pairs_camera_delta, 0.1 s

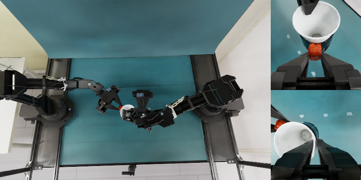R 0 115 813, -20 -2 98, 98 5 20, 2. L -84 92 847, 65 59 47, -52 81 -28, 19. Camera 1002, 0 -35 -94

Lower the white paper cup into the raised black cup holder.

R: position x=+0 y=+0 z=+0 grip=+15 | L: grip=-19
